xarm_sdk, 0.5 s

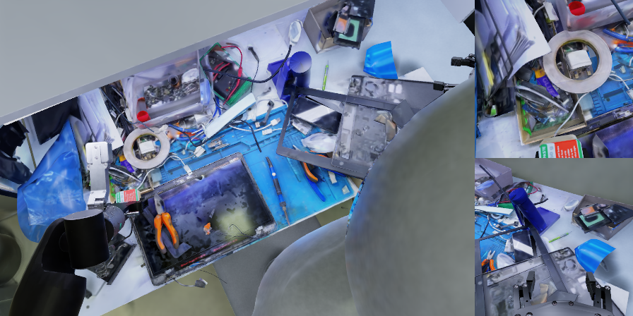R 254 -425 261, 74 34 -58, 41 -91 -3, 69. L 338 317 67, 37 -9 -93, -31 -95 -3, 53. Camera 129 123 819, 26 -12 -96, -43 -90 0
right.set_servo_cartesian([254.2, -424.7, 261.2, -177.3, -54.6, 21.7])
right.set_gripper_position(850)
left.set_servo_cartesian([338.1, 316.8, 67.5, -177.9, -22.0, -18.8])
left.set_gripper_position(655)

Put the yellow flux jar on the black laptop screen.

left.set_servo_cartesian([325.9, 260.1, 65.9, -178.6, -23.4, -39.6])
left.set_gripper_position(160)
